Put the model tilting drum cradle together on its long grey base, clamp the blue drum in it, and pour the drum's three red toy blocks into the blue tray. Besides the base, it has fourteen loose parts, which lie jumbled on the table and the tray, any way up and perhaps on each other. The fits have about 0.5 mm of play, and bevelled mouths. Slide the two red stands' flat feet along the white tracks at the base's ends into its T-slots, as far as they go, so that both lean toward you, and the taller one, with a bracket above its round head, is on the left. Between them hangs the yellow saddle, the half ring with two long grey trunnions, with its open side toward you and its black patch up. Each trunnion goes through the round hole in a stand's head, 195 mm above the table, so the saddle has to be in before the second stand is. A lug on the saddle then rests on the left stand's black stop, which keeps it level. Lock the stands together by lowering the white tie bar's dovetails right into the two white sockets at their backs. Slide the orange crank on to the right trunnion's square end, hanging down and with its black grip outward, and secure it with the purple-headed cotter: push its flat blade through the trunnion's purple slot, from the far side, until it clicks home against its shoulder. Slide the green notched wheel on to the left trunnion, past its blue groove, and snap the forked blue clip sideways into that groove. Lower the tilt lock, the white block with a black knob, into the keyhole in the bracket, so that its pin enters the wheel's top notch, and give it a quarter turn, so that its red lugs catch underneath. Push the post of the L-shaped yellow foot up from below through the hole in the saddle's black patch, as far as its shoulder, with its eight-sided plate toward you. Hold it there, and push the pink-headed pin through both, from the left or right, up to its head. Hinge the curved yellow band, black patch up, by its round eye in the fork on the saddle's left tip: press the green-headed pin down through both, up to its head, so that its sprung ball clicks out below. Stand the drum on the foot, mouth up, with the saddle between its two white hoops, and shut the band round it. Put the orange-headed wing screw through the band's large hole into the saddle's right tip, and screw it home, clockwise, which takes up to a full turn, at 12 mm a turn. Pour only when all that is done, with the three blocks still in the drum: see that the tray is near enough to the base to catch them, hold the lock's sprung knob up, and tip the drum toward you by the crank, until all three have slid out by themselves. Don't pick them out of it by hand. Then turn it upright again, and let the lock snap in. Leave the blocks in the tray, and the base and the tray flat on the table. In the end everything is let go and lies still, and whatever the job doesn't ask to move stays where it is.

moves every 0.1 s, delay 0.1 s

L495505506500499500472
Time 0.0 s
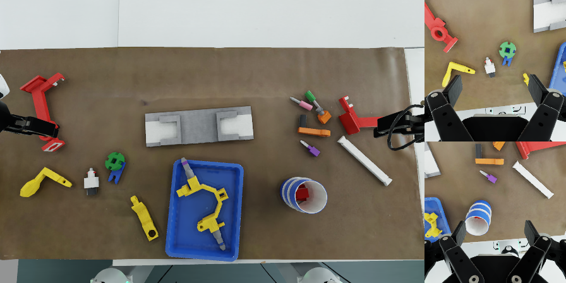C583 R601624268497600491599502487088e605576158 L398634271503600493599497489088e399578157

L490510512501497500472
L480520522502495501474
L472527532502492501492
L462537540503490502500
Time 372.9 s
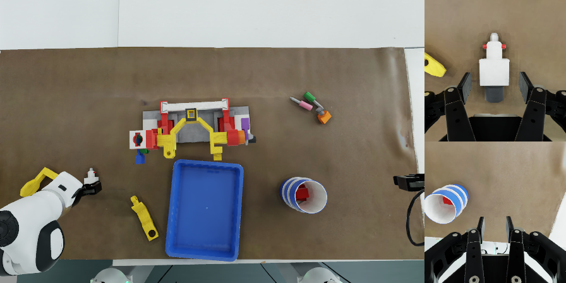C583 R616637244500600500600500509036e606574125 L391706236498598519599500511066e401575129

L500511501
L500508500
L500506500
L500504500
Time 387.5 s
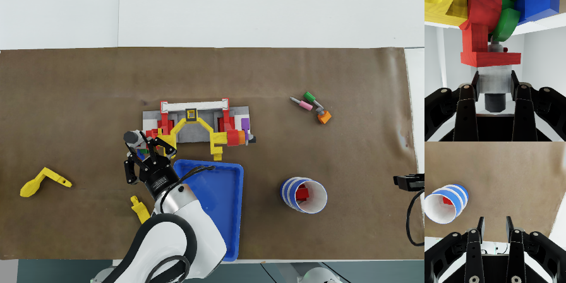C583 R616637244500600500600500509036e606574125 L451643270444525579418502442041e409576143

L502501503499532502490
L502501502499532502490
L502501501499531502490
L502501501499528501490
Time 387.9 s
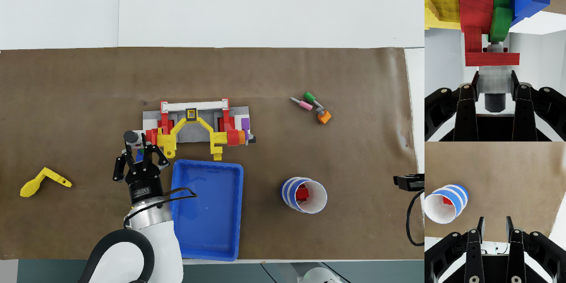C583 R616637244500600500600500509036e606574125 L451643271473525593404501472041e397575132

L502500501500525501490
L501500502500516502490
L501500503500509502490
L501500503500504502490
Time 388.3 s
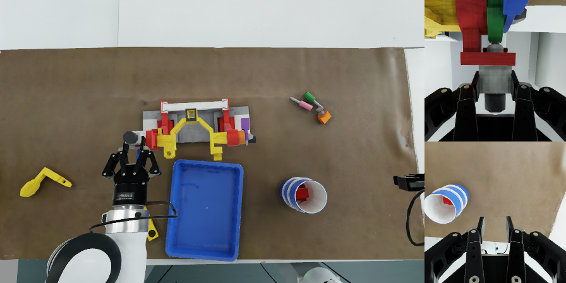C583 R616637244500600500600500509036e606574125 L452643270495526596400502495041e391576127

L501500503501502502490
L501500503501502502490
L501500503501502502490
L501500503501502502490
L501500503
L501500503
L501500503
L501500503501502502514
L501500503501502502514
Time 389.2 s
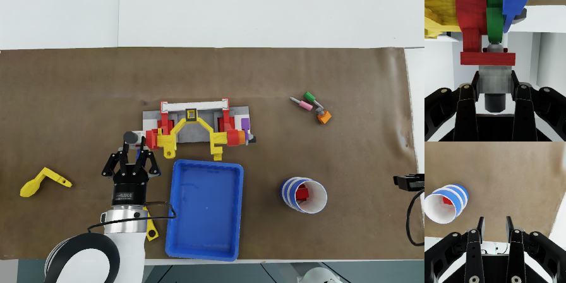C583 R616637244500600500600500509036e606574125 L452643270496526596400502496041e391576127

L501500503501502502514
L500498504501502502508
L499492507502501502500
L499490508
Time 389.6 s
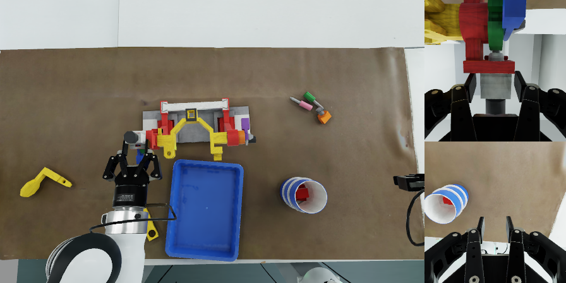C583 R616637244500600500600500509036e606574125 L452646269497527596400501497054e391576127

L500490507
L502491506
L503494504
L502498502
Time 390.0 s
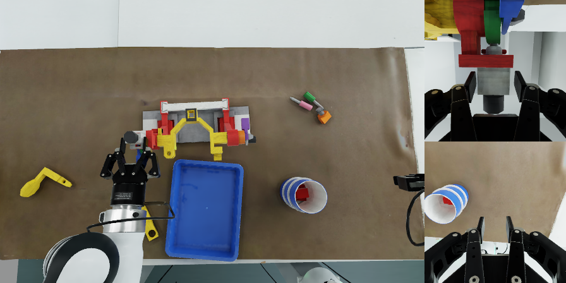C583 R616637244500600500600500509036e606574125 L451643270497526597400501497054e391576127

L502501501
L502502501
L501502501
L501502501
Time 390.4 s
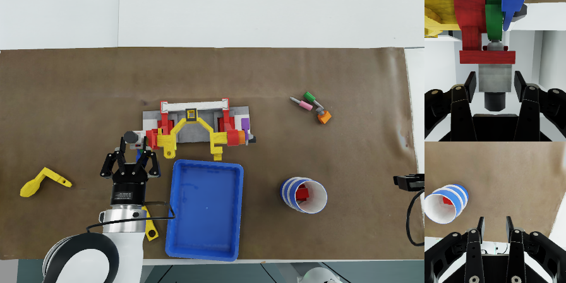C583 R616637244500600500600500509036e606574125 L452643271498525597400501497054e391576127

L500502501
L500502501
hold
hold
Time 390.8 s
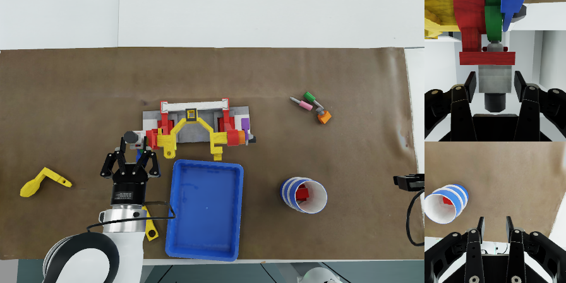C583 R616637244500600500600500509036e606574125 L452643271498526597400500498054e391576127

hold
hold
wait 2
L500498494500500500494
L500497489500500500494
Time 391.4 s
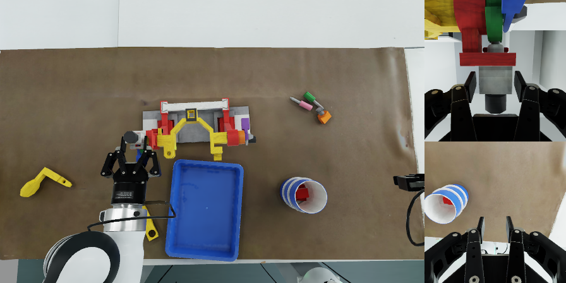C583 R616637244500600500600500509036e606574125 L452643271498526597400500498054e391576127

L500496483500499500494
L498494478
L497492473
L495491468
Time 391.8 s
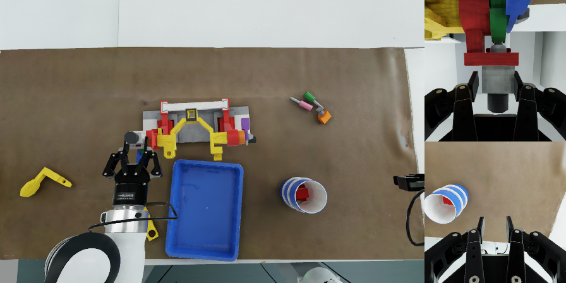C583 R616637244500600500600500509036e606574125 L453643270498527596400500498048e390576126

L493489463502497497500
L490488460502494495500
L482489464502488490500
L473491469502482486500
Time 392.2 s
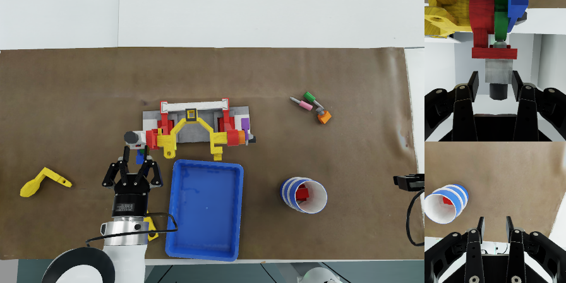C583 R616637244500600500600500509036e606574125 L453641263497528596400504495048e388577121

L466495476503477482500
L463498480503474478500
L462501483504472475500
L462503485505471474500
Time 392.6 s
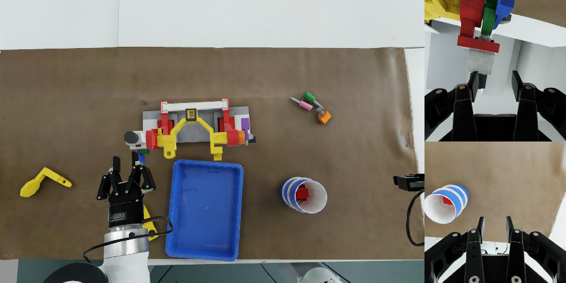C583 R616637244500600500600500509036e606574125 L446640259481529594406521474048e385578117

L461504485507469473500
L461504486508468473500
L460507487509466471500
L459509489510464470500
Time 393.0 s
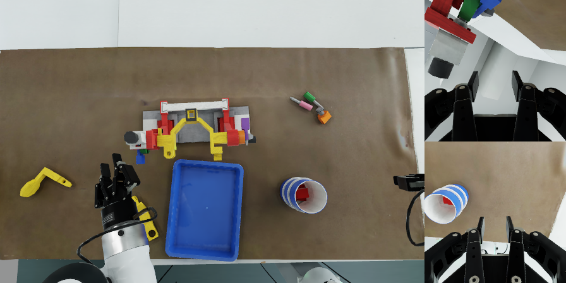C583 R616637244500600500600500509036e606574125 L436641256462533586426546450048e386578116

L458513491511462470500
L458516493512461470500
L458518494513460471500
L458519494513460472500
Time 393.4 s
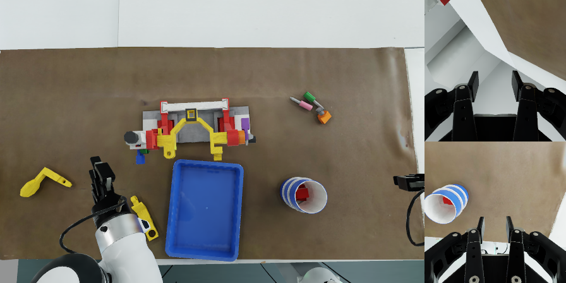C583 R616637244500600500600500509036e606574125 L424645253445541573466569436048e389577118

L458520494514459473500
L458520493515459474500
L457522492515458474500
L457524492516458475500
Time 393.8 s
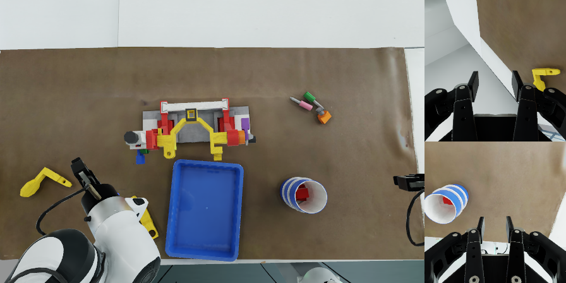C583 R616637244500600500600500509036e606574125 L412651252433551554513580442048e393576123

L457525491516457476500
L457526490516456477500
L458527490515456478500
L458528490515455479500
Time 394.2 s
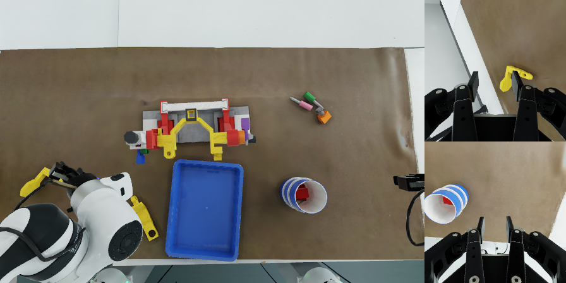C583 R616637244500600500600500509036e606574125 L400658251430562534554578468048e395575127

L459529490515455480500
L461530490515455481500
L463533491515455481500
L464536491515455482500
